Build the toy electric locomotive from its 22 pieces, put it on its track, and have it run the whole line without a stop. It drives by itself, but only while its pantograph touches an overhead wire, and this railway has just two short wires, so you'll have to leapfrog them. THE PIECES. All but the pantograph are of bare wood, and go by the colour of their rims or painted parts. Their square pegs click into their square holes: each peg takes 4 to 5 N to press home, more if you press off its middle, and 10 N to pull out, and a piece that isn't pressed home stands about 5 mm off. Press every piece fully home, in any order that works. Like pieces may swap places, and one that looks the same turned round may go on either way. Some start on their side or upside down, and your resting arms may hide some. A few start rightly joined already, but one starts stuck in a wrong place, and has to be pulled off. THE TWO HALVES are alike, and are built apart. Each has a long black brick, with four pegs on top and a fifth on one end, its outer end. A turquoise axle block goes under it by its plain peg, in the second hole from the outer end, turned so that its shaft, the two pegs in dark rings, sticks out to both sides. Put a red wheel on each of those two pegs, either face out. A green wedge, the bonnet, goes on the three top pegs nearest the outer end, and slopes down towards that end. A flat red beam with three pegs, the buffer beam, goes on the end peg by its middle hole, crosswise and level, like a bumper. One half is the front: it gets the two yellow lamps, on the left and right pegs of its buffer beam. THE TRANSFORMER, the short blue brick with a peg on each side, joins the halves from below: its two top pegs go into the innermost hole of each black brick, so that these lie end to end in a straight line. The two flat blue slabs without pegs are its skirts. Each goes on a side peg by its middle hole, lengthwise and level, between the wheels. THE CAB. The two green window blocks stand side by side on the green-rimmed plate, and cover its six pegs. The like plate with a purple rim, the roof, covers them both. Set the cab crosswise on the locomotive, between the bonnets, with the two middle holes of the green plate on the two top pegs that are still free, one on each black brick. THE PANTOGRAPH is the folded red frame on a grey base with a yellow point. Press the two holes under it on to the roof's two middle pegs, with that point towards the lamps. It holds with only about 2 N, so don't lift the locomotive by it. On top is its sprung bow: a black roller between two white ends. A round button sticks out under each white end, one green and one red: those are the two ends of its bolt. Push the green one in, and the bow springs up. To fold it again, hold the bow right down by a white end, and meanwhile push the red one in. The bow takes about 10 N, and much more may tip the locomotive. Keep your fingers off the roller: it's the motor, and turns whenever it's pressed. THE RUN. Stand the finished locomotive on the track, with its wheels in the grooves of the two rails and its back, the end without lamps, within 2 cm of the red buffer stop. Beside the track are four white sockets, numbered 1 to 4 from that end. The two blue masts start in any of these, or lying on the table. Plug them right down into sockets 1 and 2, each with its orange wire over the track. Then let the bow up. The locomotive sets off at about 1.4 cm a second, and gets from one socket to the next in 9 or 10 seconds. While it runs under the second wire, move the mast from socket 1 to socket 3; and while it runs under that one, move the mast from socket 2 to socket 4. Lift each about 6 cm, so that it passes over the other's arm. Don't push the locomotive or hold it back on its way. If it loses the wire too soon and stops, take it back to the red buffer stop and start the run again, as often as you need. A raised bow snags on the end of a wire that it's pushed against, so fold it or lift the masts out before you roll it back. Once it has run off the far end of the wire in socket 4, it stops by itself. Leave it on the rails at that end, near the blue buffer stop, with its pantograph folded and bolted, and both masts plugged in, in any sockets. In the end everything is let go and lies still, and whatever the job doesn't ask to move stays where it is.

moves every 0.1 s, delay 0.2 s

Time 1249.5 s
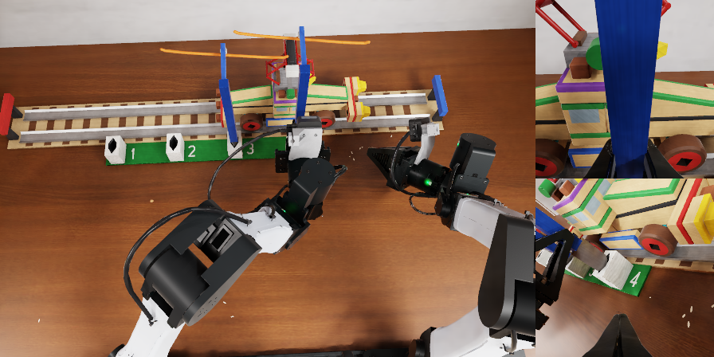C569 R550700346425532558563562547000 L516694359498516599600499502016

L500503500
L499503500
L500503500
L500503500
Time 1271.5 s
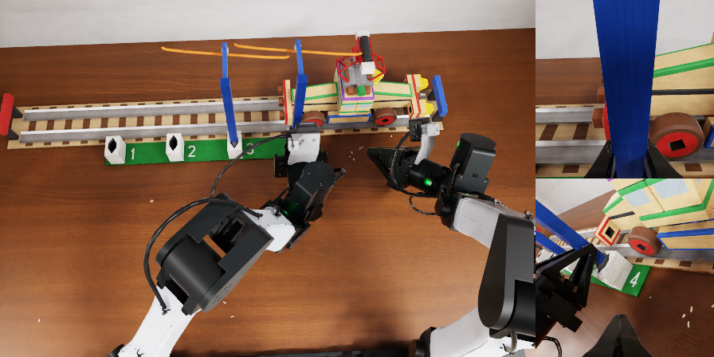C569 R550700346425532558563562547000 L515704361494518598600502505016

L500494502
L500494502
L500495502
L500494502
L500494502
L500494502
L500494502
L501487502503498498490
L502479502505493497490
L502457503510493493490
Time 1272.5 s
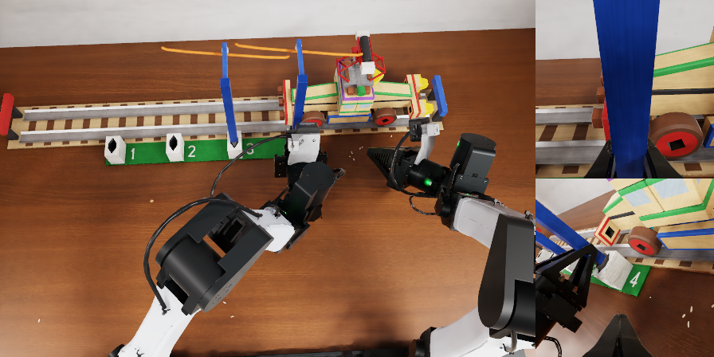C569 R550700346425532558563562547000 L515704361495518598600502505016

L502435505515493488490
L500425504514493488490
L499427504514493488490
L499427504514493488490
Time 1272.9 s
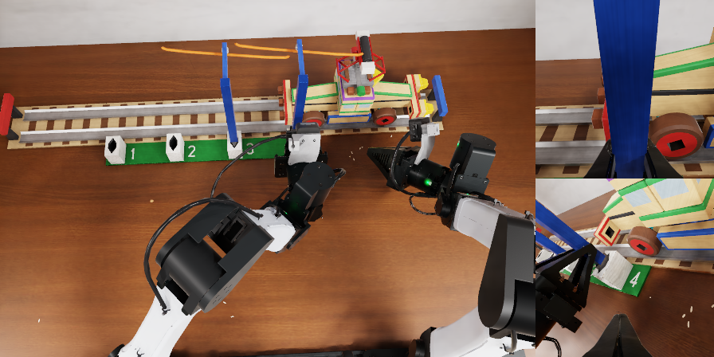C569 R550700346425532558563562547000 L515704361494518598600502505016

L500429504514493488490
L498418502514493488490
L498418502514493488490
L498419502514493488490
